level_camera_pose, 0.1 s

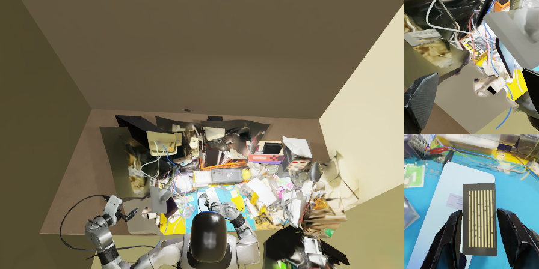R 41 1186 355, -22 81 54, 94 2 34, 34. L -318 971 270, 44 59 67, 86 -6 -51, 82. Camera 1229, 0 84 55, 100 0 0
R510797339478581554594502534034 L421743317544559567586494449082

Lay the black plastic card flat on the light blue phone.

R505799339490582556598499519026 L421743318
